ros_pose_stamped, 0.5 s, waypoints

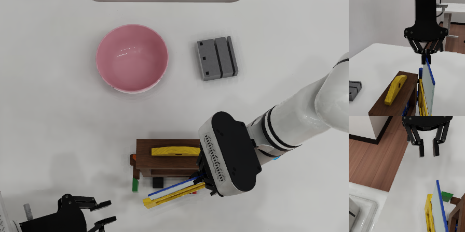R 270 -35 203, -16 46 -87, 94 35 1, 3. L 213 119 185, 30 -81 -50, -94 -35 0, 19. Camera 165 5 950, 27 0 -96, 0 -100 0
right_pose: {position: {x: 0.2698, y: -0.0350, z: 0.2029}, orientation: {x: -0.552, y: -0.795, z: -0.146, w: 0.204}}
right_gripper: {position: 0.0029}
left_pose: {position: {x: 0.2130, y: 0.1186, z: 0.1848}, orientation: {x: 0.710, y: -0.494, z: 0.413, w: 0.286}}
left_gripper: {position: 0.0192}

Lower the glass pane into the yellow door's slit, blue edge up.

right_pose: {position: {x: 0.2701, y: -0.0362, z: 0.1982}, orientation: {x: -0.549, y: -0.796, z: -0.145, w: 0.210}}
right_gripper: {position: 0.0000}
left_pose: {position: {x: 0.2129, y: 0.1187, z: 0.1848}, orientation: {x: 0.710, y: -0.494, z: 0.412, w: 0.286}}
left_gripper: {position: 0.0193}
